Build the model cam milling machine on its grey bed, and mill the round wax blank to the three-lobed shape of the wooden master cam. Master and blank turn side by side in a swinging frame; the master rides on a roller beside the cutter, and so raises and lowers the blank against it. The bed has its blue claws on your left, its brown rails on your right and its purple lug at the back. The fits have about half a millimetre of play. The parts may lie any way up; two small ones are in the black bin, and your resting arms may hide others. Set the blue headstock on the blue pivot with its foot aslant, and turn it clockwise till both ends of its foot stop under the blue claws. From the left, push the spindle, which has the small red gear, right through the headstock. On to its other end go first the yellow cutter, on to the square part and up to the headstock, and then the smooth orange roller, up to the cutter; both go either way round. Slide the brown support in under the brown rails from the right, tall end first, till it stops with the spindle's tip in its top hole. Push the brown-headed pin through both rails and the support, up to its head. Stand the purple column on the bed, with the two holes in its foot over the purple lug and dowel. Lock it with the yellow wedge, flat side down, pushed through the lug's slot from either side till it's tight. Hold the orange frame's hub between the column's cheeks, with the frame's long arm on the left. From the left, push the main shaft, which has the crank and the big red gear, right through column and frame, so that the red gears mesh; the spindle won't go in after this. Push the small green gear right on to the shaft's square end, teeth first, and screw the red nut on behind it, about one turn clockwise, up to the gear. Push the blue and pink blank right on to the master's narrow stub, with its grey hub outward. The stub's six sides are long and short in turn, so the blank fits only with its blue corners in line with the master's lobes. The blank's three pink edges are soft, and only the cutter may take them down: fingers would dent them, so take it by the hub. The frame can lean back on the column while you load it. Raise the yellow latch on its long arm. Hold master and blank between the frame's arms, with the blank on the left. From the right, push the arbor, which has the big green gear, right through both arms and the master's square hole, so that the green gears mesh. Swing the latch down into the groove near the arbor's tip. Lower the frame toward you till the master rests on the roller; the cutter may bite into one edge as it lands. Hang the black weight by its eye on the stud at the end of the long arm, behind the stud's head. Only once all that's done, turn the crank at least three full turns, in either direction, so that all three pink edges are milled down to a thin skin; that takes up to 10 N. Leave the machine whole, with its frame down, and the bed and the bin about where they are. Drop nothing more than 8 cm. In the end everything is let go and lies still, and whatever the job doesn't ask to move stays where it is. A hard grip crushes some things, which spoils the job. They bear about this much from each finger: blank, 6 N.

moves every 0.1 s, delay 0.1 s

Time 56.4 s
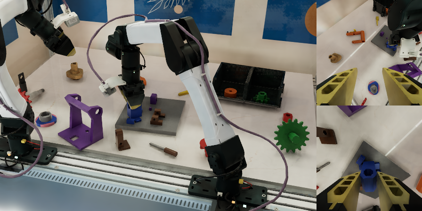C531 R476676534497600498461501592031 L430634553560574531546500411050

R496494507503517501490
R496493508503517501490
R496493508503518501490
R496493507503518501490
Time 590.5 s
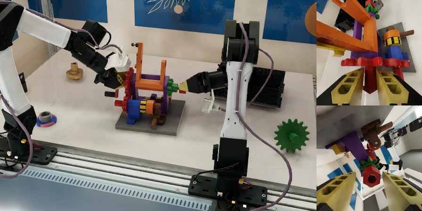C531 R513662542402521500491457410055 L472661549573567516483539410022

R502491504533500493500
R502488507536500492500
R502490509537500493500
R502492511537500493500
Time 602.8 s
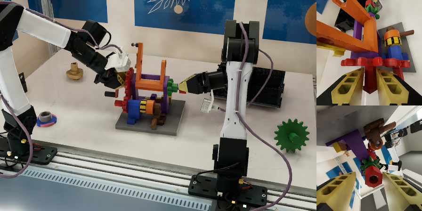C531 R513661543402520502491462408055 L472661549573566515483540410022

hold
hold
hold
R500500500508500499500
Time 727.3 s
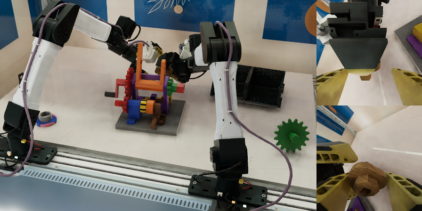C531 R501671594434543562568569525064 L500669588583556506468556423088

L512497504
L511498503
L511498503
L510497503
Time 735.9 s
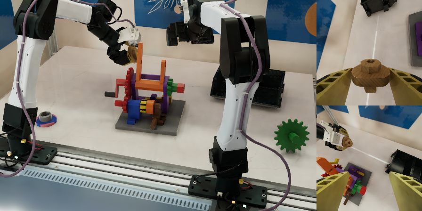C531 R517627556481565573597500524084 L474657597564570530494544410068

R477496481496492498500 L472486497496490504490
R477495479497492498500 L472486496496490504490
R475494476497491499500 L470487495496489504490
R467491471497487499500 L466484494496487504490
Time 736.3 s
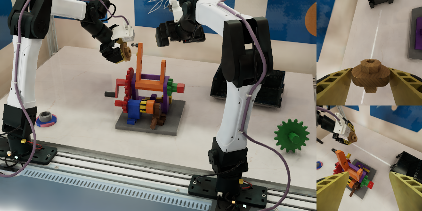C531 R508625550475566570594499534084 L467656597558574534501541409068

R476493478497491500500 L472484494497490503490
R477493477497491500500 L472485493497489503490
R476493473497489499500 L470487492496489504490
R469491467497486499500 L465488490495487505490
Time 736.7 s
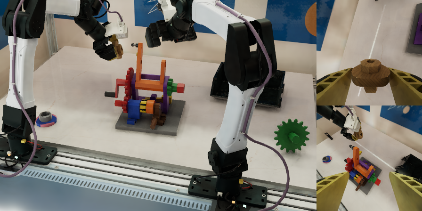C531 R501622544469567568590499543084 L460653596553576537507539408068

R464495470497485499500 L462486490495486505490
R461502474495485499500 L461486488495486505490
R459510478493484498500 L462486487495486505490
R457514491495486499500 L465489487495487505490
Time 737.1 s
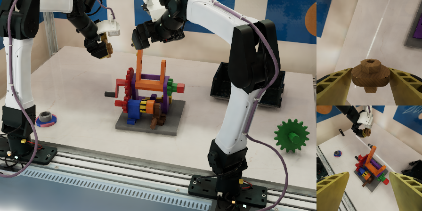C531 R490619535460566563583498556084 L451651595545580540517537408068

R454518503496487499500 L468492487495487505490
R451522513497488500500 L470494487495488505490
R460515514498491501500 L476495488496490504490
R459514514500491503500 L479496490497492504490
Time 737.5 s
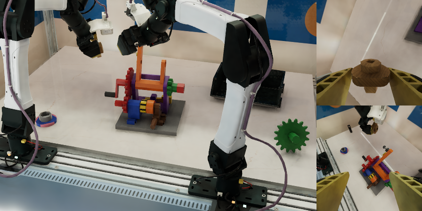C531 R477624535454569555575497566084 L443650593536584541525534409068

R457514513500490503500 L482497491497492503490
R450520513500489503500 L483498493497492503490
R447526512499489502500 L486496493498494502490
R447528510498489502500 L488494494499495502490
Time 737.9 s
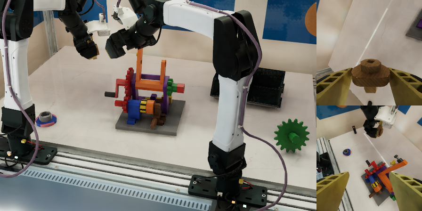C531 R467629537449568552570497572084 L440652592532585541529532410068

R448526510499489502500 L491493494499497501490
R449526509499489502500 L492492495500497501490
R450528506499489502500 L492492495
R450531504499489502500 L492491495
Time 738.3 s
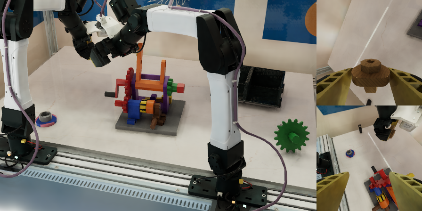C531 R454636539445568547563497578084 L439652592531586541530532410068

R450533502499488502500 L494492495
R450534501499488502500 L496496497
R451535500498489502500 L498500498
R452536497498489502500
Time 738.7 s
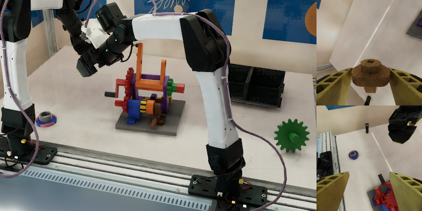C531 R442644540440568542555497583084 L437649591530586542531533411068

R453538495498489502500
R453539493498489502500
R454540492498489502500
R455541491498489502500
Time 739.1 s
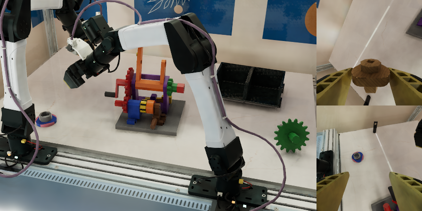C531 R432652538437568537549497587084 L437650590530586542531533411068

R457543489498489502500
R468534492498492501500
R470535491498492501500
R471534492498493501500
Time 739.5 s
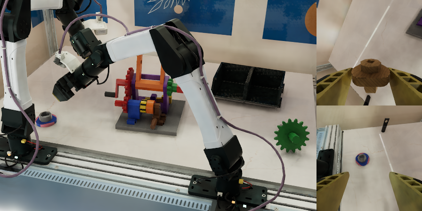C531 R422661535434568532542497591084 L437650590530586542531533411068

R470536492498493501500
R473539490496494499500
R479534491496495499500
R482530494496496499500
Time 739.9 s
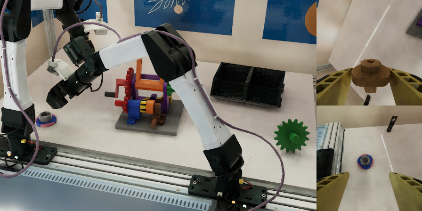C531 R416667534433568530538497592084 L437650590530586542531533411068

R484529496496497499500
R485529497496498499500
R487532495496498498500
R488532494495498498500
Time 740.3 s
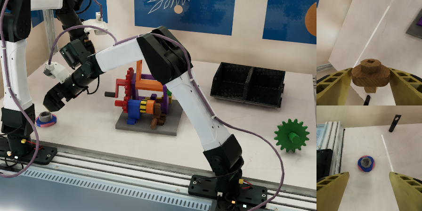C531 R414670534433568530538497593084 L437650590530586542531533411068

R488531496495499498500
R488530497496499498500
R490529496496499498500
R492528495495499498500
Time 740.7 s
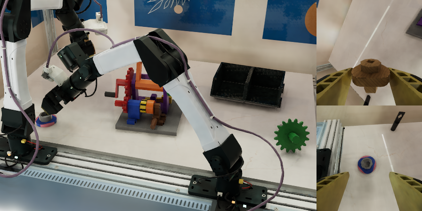C531 R412672534433568529537497593084 L437650590530586542531533411068

R493526495496499498500
R493524496496499498500
R494524496496499498500
R494524496496499498500
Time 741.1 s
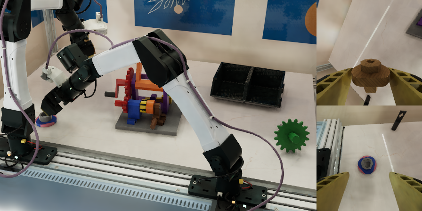C531 R411673535433568529537497593084 L437650590530586542531533411068

R496524495496499498500
R498516495496500499500
R498505497
R498497499
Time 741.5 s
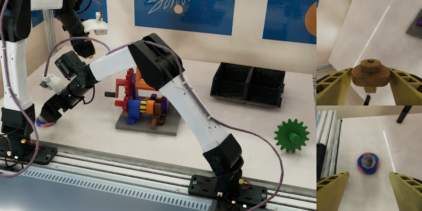C531 R411680533435571526536499593084 L437650590530586542531533411068

R499496500
R499496500
R499497500
R499497501
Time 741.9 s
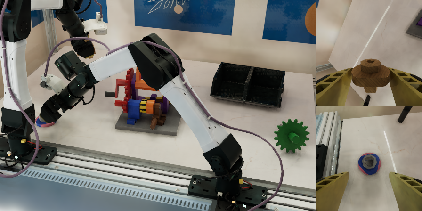C531 R410680533434571525536500593084 L437650590530586542531533411068

R500497501
R500498501
hold
hold
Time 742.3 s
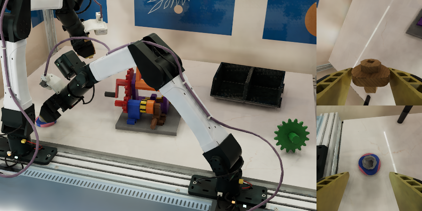C531 R410679533434571526537500593085 L437650590530586542531533411068

R501499502501497500473
R501499504501494501473
R502499506501492501485
R502501507501492500500
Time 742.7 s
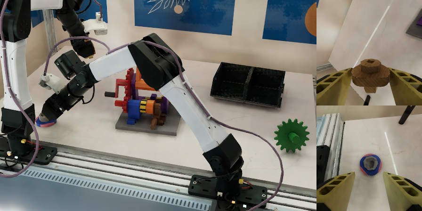C531 R409678532432570523533501594058 L437650590530586542531533411068

R504504509501492499500
R506510509500492497500
R507516506499491496500
R508519503499490495500
